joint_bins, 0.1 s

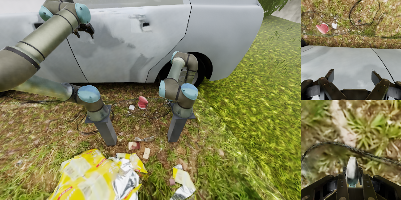R joints 66 -4 110 -196 -90 -80, 431 -363 48, -1 0 -100, -84 54 1, 29. L joints 71 -126 113 -103 -82 -16, 377 376 900, 45 0 -89, 0 100 0, 88. Camera -562 -7 1248, 67 -7 -74, -7 -100 3

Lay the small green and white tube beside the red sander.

140 127 124 132 128 130 1 128 128 128 128 128 128 255
